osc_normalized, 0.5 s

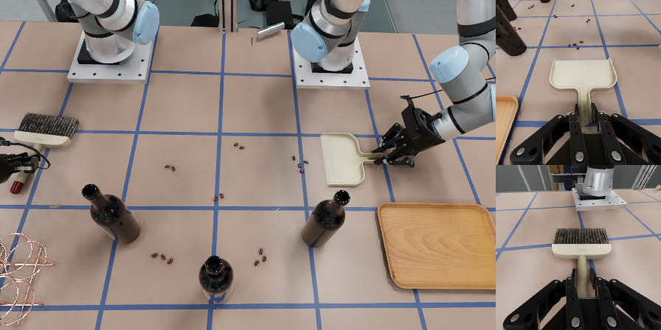R 415 -516 19, -70 8 -71, 12 99 0, 33. L 397 460 20, 0 -57 -82, -100 0 0, 30. Camera 872 47 801, -49 4 -87, 1 100 4

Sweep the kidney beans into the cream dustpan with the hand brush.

[0.002, -0.001, 0.073, -0.002, -0.004, -0.001, 1.00, 0.001, -0.004, 0.002, 0.002, -0.004, 0.002, 1.00]
